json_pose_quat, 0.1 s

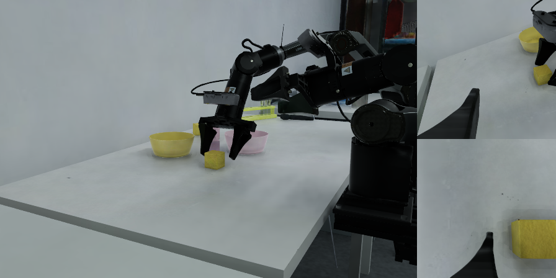R 337 196 36, 2 54 -84, 100 -8 -3, 70. L 180 290 172, 96 -4 -28, -13 -94 -30, 100. Camera -63 967 245, 47 -86 -20, -88 -48 0
{"right": {"position": [0.337, 0.196, 0.036], "rotation": [0.199, -0.708, -0.648, -0.198], "gripper": 0.070}, "left": {"position": [0.180, 0.290, 0.172], "rotation": [0.083, -0.786, 0.146, -0.595], "gripper": 0.100}}

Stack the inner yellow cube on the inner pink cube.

{"right": {"position": [0.341, 0.201, 0.029], "rotation": [0.198, -0.709, -0.644, -0.209]}}
